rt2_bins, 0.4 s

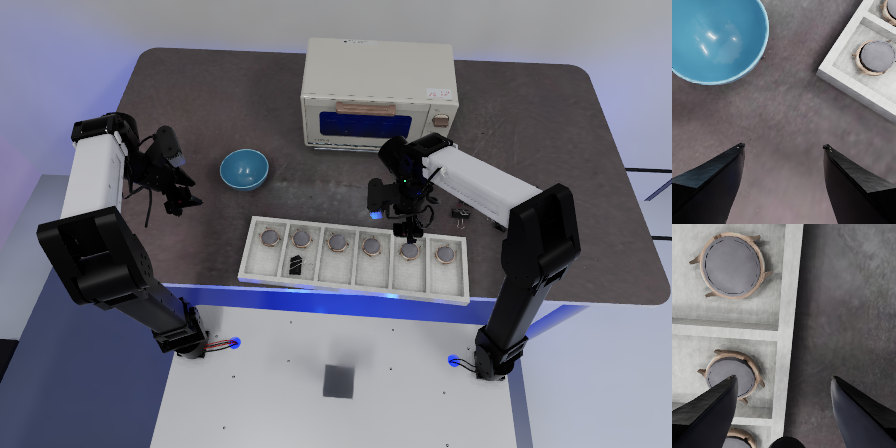R 281 -125 70, 0 -1 -100, 100 1 0, 58. L 283 333 139, 24 -41 -88, -87 -49 -1, 49. Camera -175 11 857, 49 2 -87, 6 -100 2

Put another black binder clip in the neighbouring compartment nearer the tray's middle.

0 145 85 128 128 128 128 85 128 128 128 128 128 128 110
